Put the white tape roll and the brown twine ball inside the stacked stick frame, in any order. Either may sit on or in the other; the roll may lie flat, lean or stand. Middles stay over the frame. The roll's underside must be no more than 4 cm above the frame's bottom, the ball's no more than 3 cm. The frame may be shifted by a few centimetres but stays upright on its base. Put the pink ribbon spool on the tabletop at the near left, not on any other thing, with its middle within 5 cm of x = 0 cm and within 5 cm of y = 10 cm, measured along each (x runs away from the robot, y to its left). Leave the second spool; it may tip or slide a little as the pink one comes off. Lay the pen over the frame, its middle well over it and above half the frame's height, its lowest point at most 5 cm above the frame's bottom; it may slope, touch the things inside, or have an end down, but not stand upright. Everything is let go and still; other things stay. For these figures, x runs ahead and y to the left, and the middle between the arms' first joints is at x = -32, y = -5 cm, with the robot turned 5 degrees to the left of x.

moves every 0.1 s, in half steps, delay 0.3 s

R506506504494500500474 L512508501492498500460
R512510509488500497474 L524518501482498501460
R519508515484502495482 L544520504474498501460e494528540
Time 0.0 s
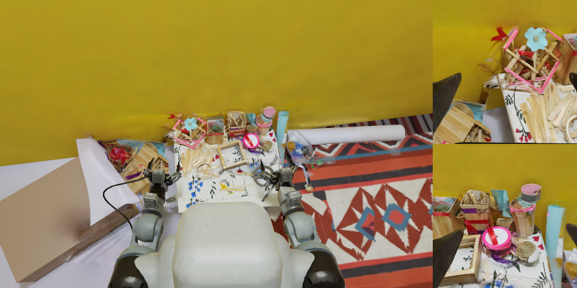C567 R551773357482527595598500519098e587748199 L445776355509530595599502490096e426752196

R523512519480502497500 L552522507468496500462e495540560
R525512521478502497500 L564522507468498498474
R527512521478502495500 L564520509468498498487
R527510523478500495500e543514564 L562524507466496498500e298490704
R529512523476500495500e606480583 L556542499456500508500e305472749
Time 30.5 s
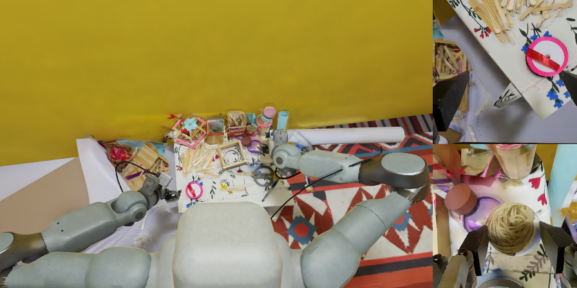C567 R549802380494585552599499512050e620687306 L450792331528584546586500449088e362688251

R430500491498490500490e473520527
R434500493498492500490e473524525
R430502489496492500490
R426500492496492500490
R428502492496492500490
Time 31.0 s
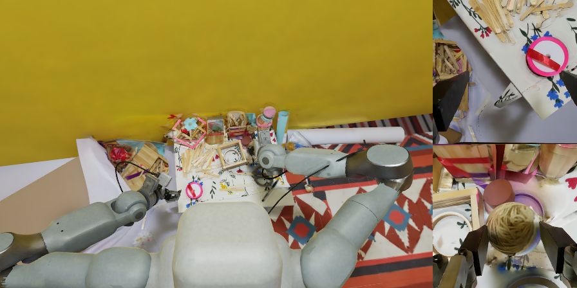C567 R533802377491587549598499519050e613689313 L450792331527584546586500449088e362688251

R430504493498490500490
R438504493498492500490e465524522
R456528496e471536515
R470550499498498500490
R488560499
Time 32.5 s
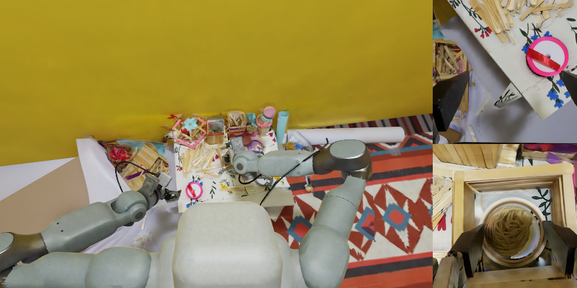C567 R511817374487588545596500528061e598703322 L450792331527584546586500449088e362688251

R502478494
R505456488
R509428476500500502473
R514414465500502502473
R524442457496514502481
R528472453492526504495e527514477
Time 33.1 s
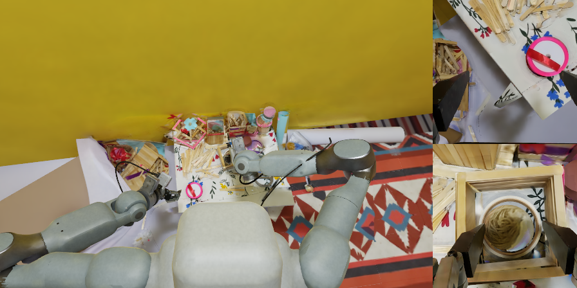C567 R514807370488588545596500527046e602701320 L450792331527584546586500449088e362688251

R541494450492532502500e527526473
R543504448490534503500
R522506465494518504500
R528502469496518502500
R542504456492530502500
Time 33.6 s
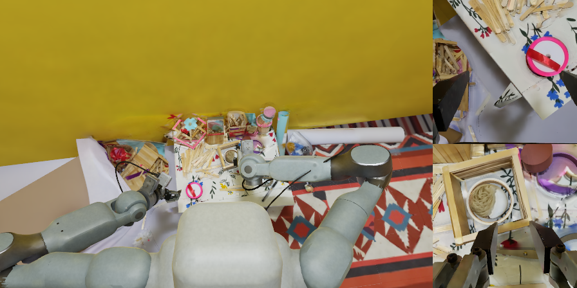C567 R524802359497591541600502502035e610700315 L450792331527584546586500449088e362688251

R549508446490534502500
R547508448492532502500
R526504469494518502500
R526504467494518502500
R540504458494530502500
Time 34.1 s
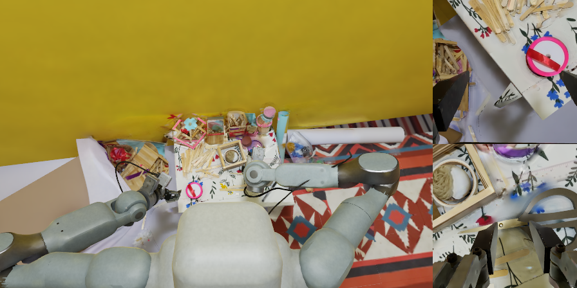C567 R535804349506593535597503478035e614702310 L450792331527584546586500449088e362688251

R530504467494520502500
R525502471494516502500
R534502466494524502500e517486485
R530506467494520502500e512482491
R523502477496514502500
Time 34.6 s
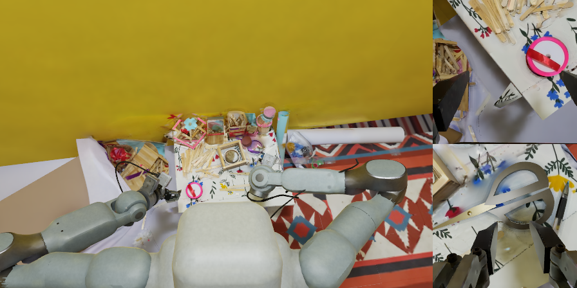C567 R543805340511595528590502457035e619702305 L450792331527584546586500449088e362688251

R523502479496514500500
R521502479496514500500
R515504481498510502500
R513502485498508502500
R506500490e502490502
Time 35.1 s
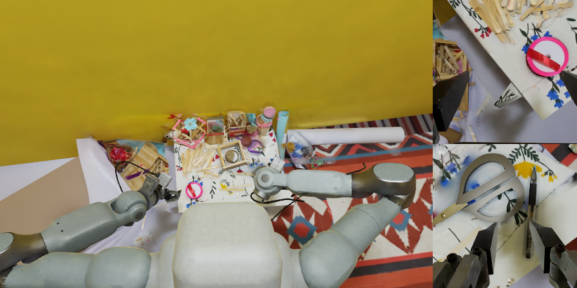C567 R549806334514596522584501445035e622701302 L450792331527584546586500449088e362688251

R506500492498506500500e500488504
R508500492500506500500
R508502490498506500500
R511502489498506500500
R508502492
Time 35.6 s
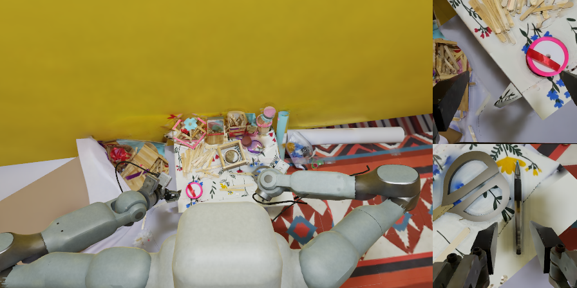C567 R552806332514597520580501440035e623699301 L450792331527584546586500449088e362688251

R502500496
hold
hold
R502522502500500500487
R506546506500498500487
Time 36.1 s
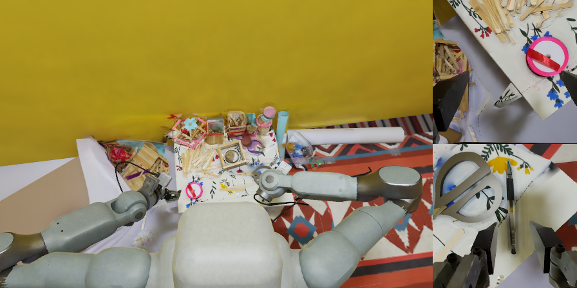C567 R553806331515597519578500438035e624700300 L450792331527584546586500449088e362688251

R510560504498498498491
R508562504
R504548502
R506536498e498524494
R504518500500500500478e500518492
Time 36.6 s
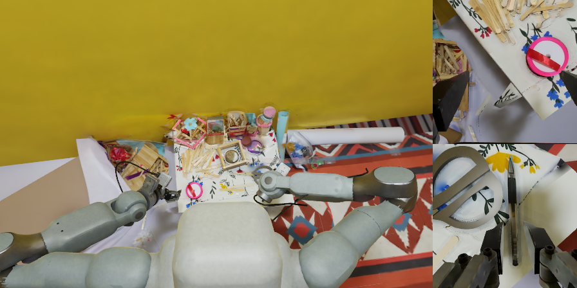C567 R554817332515597519579500439022e622703300 L450792331527584546586500449088e362688251

R500506500500500500478
R500500504500500500489
R500500502500500500492
R500500502500500500492
R500500502500500500492
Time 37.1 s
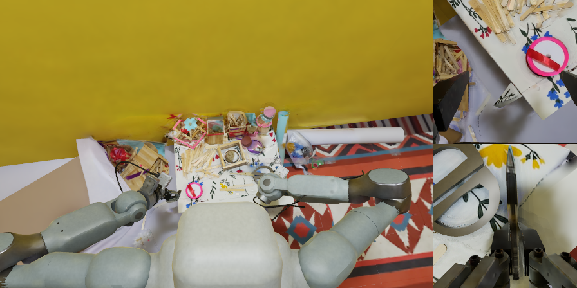C567 R554821332515597519579500439009e622706300 L450792331527584546586500449088e362688251

R500482502
R500464500
R490450509502490502492
R483446515502482502492
R481450519500478500492
R479458521500476500492
R483470517502482500492
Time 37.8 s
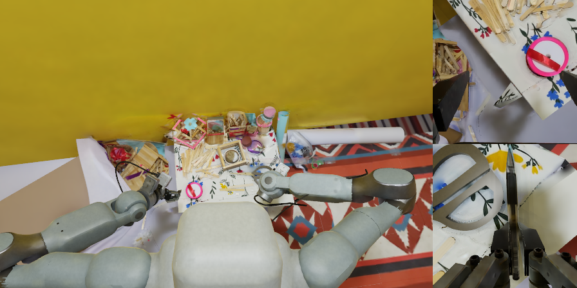C567 R553813333514597520583500444009e623703300 L450792331527584546586500449088e362688251

R487478511502486500492
R492488506500492500492
R498496502
hold
hold
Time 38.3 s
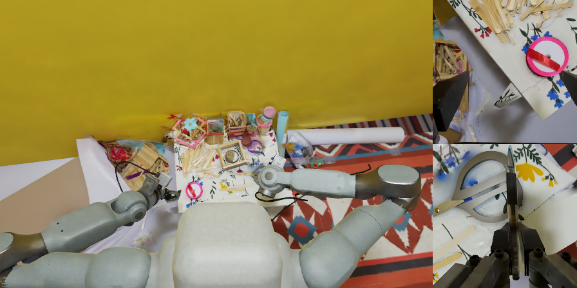C567 R550806336511597522590500457009e623699301 L450792331527584546586500449088e362688251

hold
R481498517500492500492
R464496534500484500492
R453494550502480502492
R451494556502478500492
R449496556502478500492
R449494556502478500492
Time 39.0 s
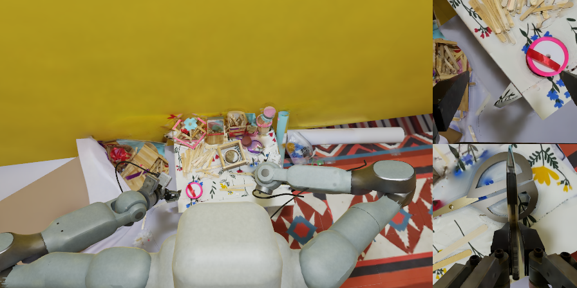C567 R543806341508597522594500467009e619699306 L450792331527584546586500449088e362688251

R451496554500480500492
R449494556500480500492
R470496539502488500492
R470496539502488500492
R458498544500480500492
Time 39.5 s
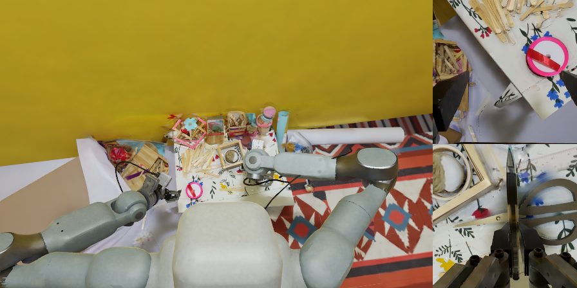C567 R529805354503597523599500487009e610699315 L450792331527584546586500449088e362688251

R447494555502478500492
R472496539502488500492
R470498539502486500492
R460500546500480500492
R462498542500484500492e469510516
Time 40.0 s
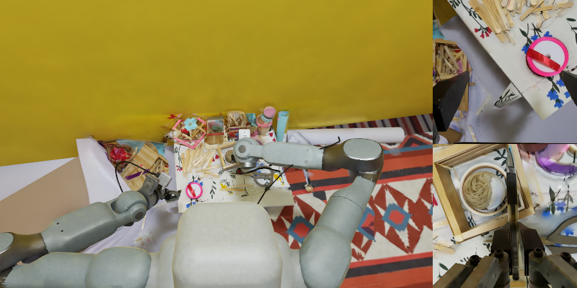C567 R520804363499597524600500502009e601699321 L450792331527584546586500449088e362688251

R482514531502492498492e480520507
R487534517
R492536504
R502530500
R504518498498500500514
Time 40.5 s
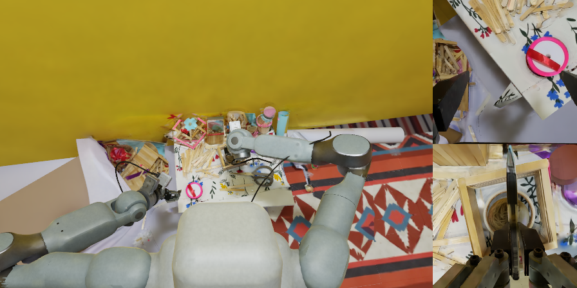C567 R512807372496597525599500514009e595701325 L450792331527584546586500449088e362688251

R502510498498500500512
R500504500500500500509
hold
R500504498
R500504496
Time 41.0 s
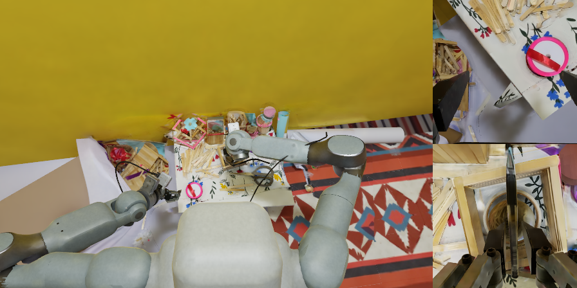C567 R512810372497597524599500514019e594703325 L450792331527584546586500449088e362688251

R500502498
R502478492
R503456486
R515426481
R523408473
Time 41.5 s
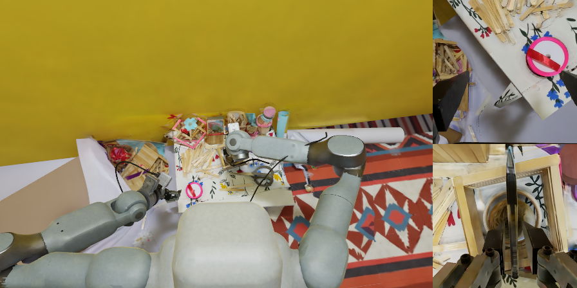C567 R512808370497597523599500514020e596701324 L450792331527584546586500449088e362688251

R530404469e556466471
R526406467e552470469
R519430475
R511448485
R506474492
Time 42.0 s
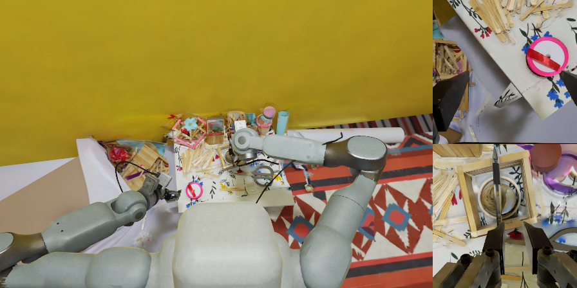C567 R520788363497597523599500514020e604694320 L450792331527584546586500449088e362688251

R502488500
R500496500
R500496502
R500496502
R500496502
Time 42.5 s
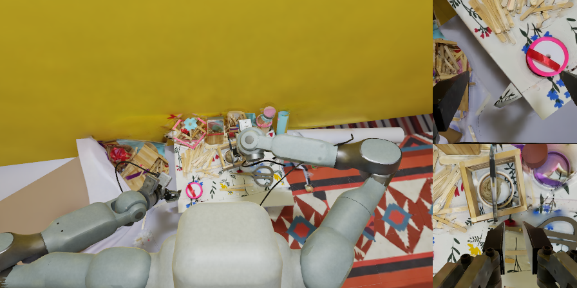C567 R521783361497597524599500514020e608691317 L450792331527584546586500449088e362688251

R500496502
hold
hold
hold
hold
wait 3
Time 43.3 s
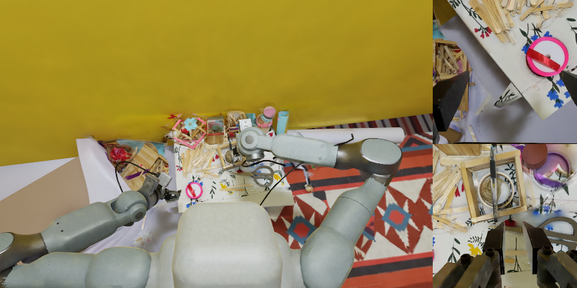C567 R521783361497597524599500514020e608691317 L450792331527584546586500449088e362688251

hold
hold
hold
hold
hold
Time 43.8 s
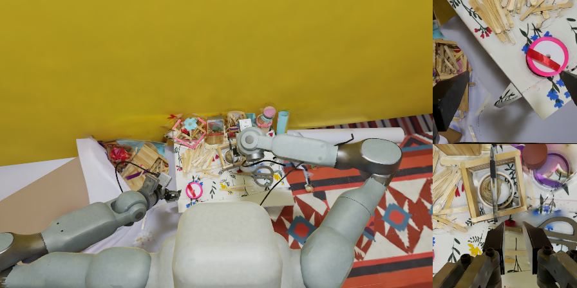C567 R521783361497597524599500514020e608691317 L450792331527584546586500449088e362688251

hold
hold
hold
hold
hold
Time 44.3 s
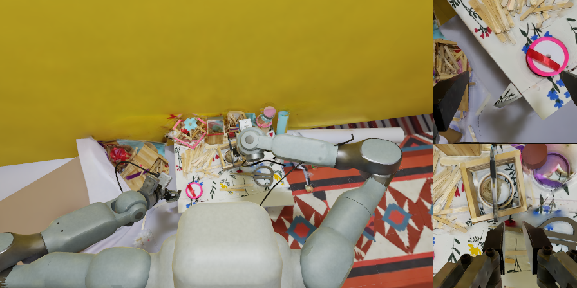C567 R521783361497597524599500514020e608691317 L450792331527584546586500449088e362688251

done
